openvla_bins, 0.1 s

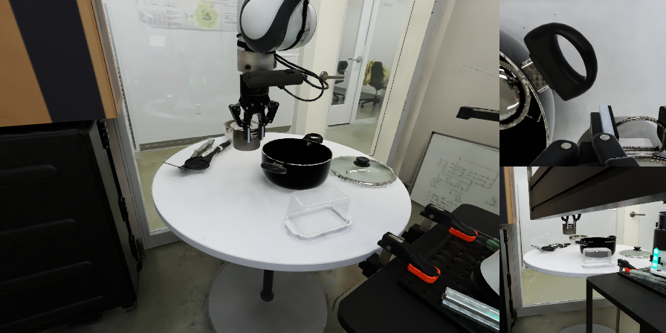R 13 -88 676, 0 89 45, -93 17 -34, 36. Camera 423, 2 -90 -44

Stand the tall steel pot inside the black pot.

147 124 139 128 131 129 1
